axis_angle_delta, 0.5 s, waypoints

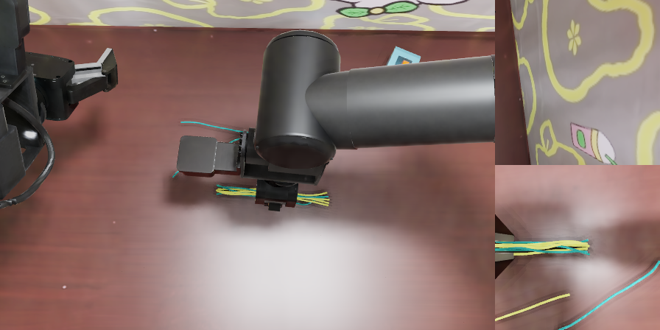R 327 -40 30, 0 0 -100, 100 -8 0, 11. L 462 223 218, 81 -12 -58, -15 -99 0, 107. Camera 135 3 842, 27 0 -96, 2 -100 1

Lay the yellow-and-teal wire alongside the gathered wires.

right position: 5.6 -4.0 4.7; rotation: 0.01 -0.03 1.00 16.9; gripper: 1.8
